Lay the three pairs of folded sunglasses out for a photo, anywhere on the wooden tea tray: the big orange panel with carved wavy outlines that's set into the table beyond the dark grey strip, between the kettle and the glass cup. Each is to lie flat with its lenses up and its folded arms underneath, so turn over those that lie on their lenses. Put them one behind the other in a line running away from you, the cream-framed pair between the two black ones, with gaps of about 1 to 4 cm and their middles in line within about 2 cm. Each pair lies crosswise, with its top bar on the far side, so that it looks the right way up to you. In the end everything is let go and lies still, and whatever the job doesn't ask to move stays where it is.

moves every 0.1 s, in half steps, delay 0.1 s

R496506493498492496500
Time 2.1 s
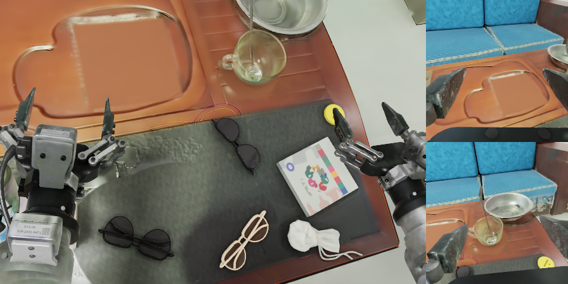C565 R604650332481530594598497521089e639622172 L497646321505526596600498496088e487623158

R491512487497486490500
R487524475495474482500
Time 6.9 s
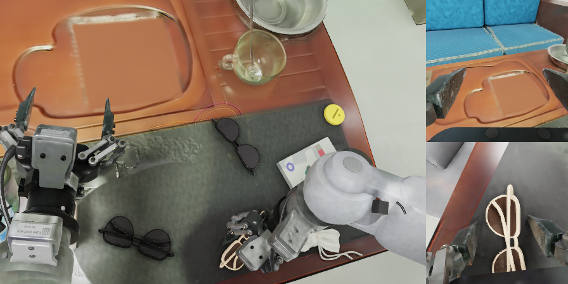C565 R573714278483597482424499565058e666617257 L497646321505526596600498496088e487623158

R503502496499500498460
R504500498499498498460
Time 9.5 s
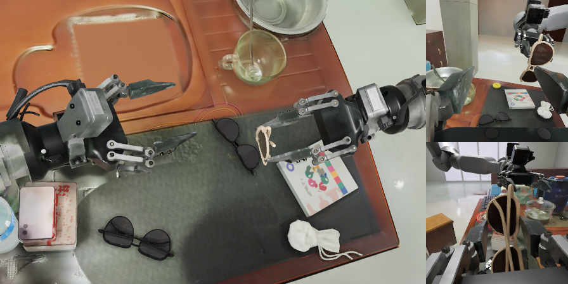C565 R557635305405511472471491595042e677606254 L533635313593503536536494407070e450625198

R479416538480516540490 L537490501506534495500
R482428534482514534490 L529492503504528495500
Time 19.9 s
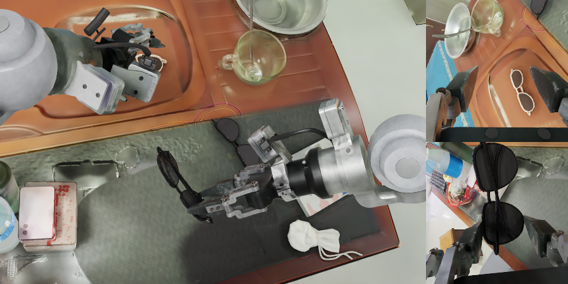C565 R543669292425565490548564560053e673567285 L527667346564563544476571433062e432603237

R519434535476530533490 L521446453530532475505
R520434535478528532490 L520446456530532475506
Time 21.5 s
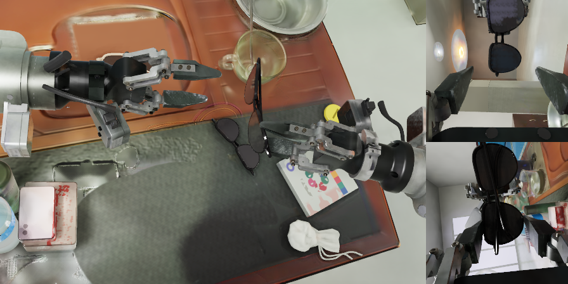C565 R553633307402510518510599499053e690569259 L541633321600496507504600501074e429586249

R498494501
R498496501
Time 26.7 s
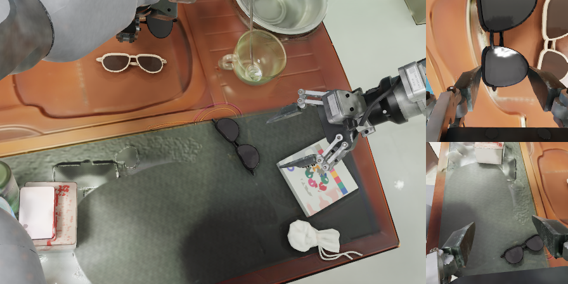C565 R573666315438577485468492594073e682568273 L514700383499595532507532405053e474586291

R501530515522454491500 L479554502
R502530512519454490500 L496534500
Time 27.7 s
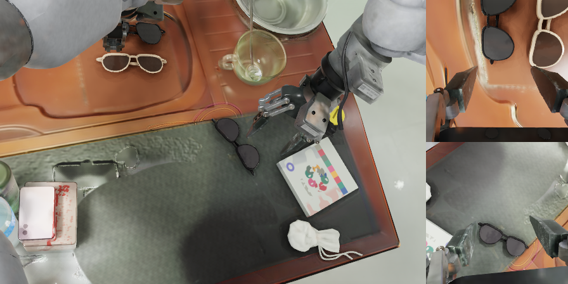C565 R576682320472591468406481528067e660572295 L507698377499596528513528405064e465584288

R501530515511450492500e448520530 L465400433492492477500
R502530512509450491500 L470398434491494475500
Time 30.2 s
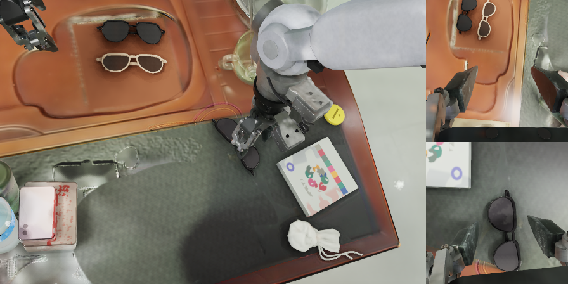C565 R580706327515597481421500438063e606555312 L487649343535593514534501406064e426562252

R498532496
R499516503
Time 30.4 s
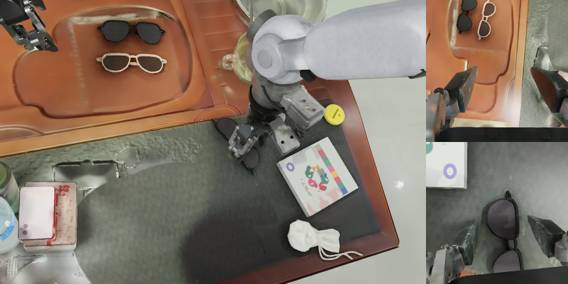C565 R580711326515597480421499438063e607560312 L487649343535593514534501406064e426562252

R499510503
R498506501
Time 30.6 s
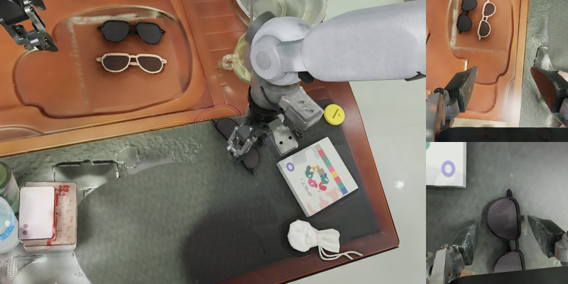C565 R580712326515597481421500438063e607561312 L487649343535593514534501406064e426562252

hold
hold
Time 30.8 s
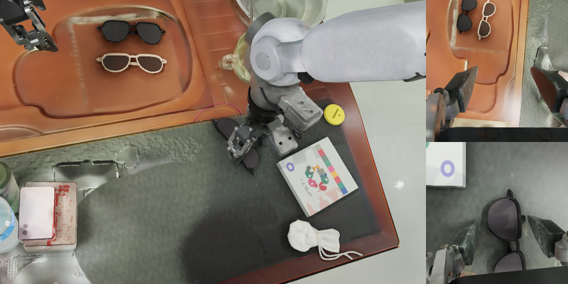C565 R581712326515597480421500439063e607561312 L487649343535593514534501406064e426562252

hold
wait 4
R500500500500500500460
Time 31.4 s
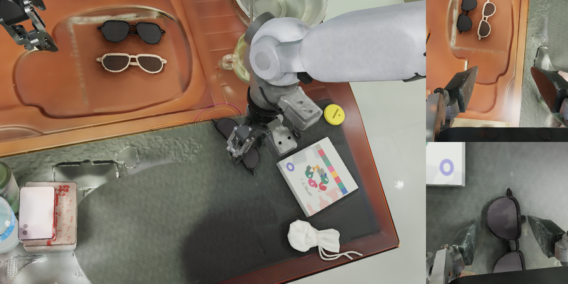C565 R580712326514597480421499439063e607562312 L487649343535593514534501406064e426562252

R500500500500500500460
R500500500500500500460
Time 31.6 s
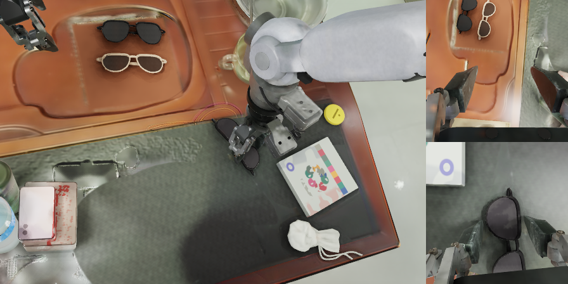C565 R580712326514597480421499439048e607562312 L487649343535593514534501406064e426562252

R500500500500500500460
R500500500500500500460
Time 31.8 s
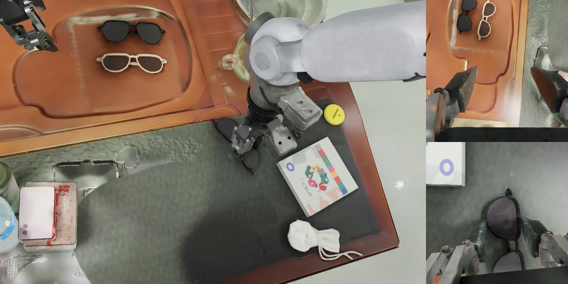C565 R580712326514597480421499439042e607562312 L487649343535593514534501406064e426562252

R500500500500500500460
hold
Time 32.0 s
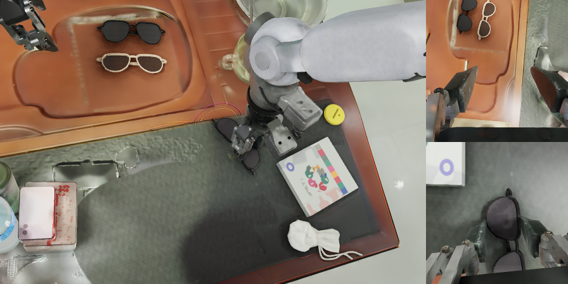C565 R580712326514597480421499439042e607561312 L487649343535593514534501406064e426562252

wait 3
R500478500
R500456500
R492422506501508502490
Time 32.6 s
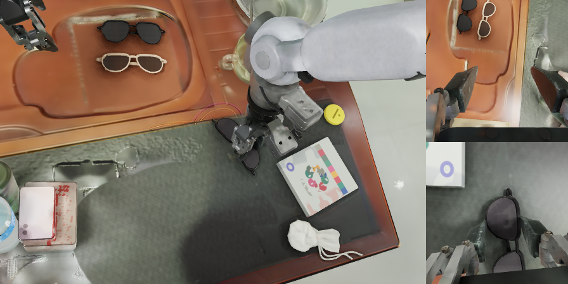C565 R580710326514597480421499438042e607559312 L487649343535593514534501406064e426562252

R485402510501516502490
R465426520503534501490
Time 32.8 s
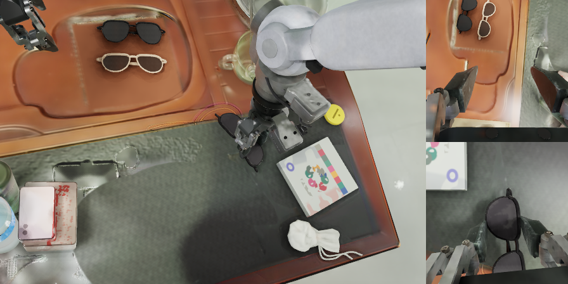C565 R579702326513597479419498442042e608553312 L487649343535593514534501406064e426562252

R455462526503546501490
R449490527504548503490e513518502
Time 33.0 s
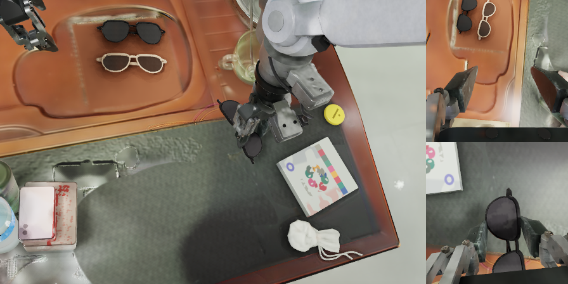C565 R574696327509597478411497455042e607548311 L487649343535593514534501406064e426562252

R450498530504550503490e527532504
R441502522501554506490
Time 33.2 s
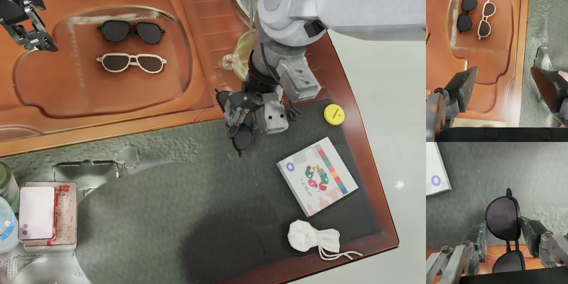C565 R569695330505597478404498471042e607549311 L487649343535593514534501406064e426562252

R442502523500552504490
R446502526501550502490e526540502
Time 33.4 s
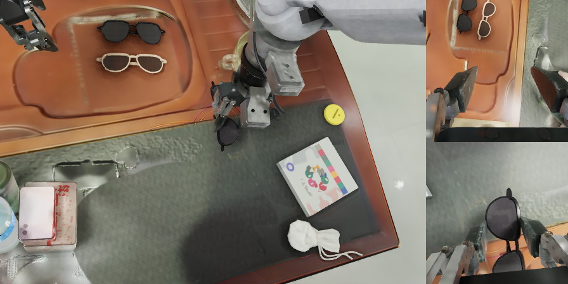C565 R563695332498597477401496491042e609552312 L487649343535593514534501406064e426562252

R444502527502550504490e537548501
R438502519499554507490
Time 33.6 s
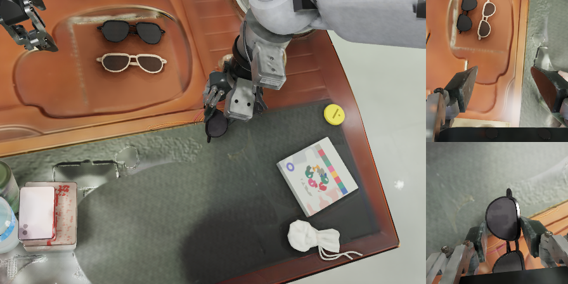C565 R557695335494598479400496508042e610555312 L487649343535593514534501406064e426562252

R441500522500554504490
R444500523502552504490e517536498
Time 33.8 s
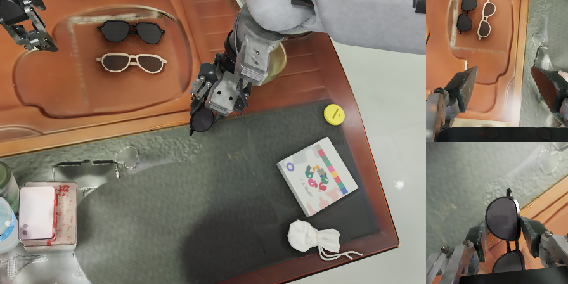C565 R551696337488597481404494528042e612559312 L487649343535593514534501406064e426562252

R442500519502550504490e521542498
R440500515498552505490
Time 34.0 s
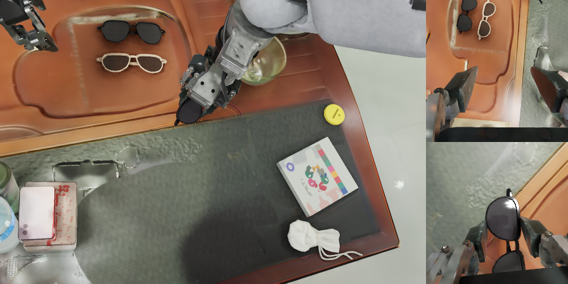C565 R545696340484598485411493545042e613562312 L487649343535593514534501406064e426562252

R441500517498552505490
R443500521500552504490
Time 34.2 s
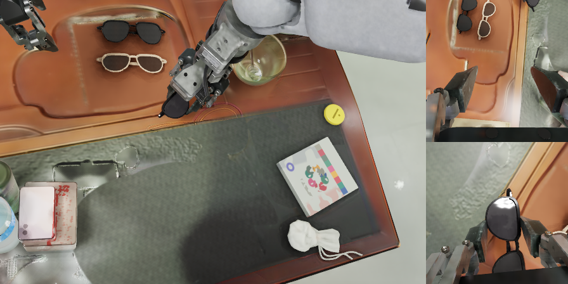C565 R539696342480597488422491561042e614566312 L487649343535593514534501406064e426562252

R440500518500552504490e503542494
R440500518500552504490e503550492
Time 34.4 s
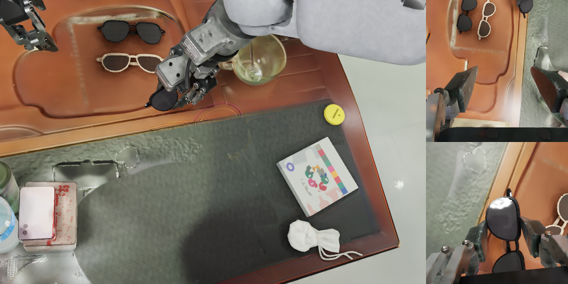C565 R534696345477597493435490575042e614569311 L487649343535593514534501406064e426562252

R438502515499552507490
R441502517501552506490
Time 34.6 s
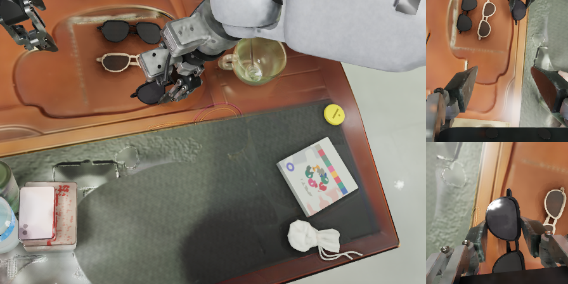C565 R528696347475597498451489586042e613573311 L487649343535593514534501406064e426562252

R439500516500550504490
R441522513498546505490
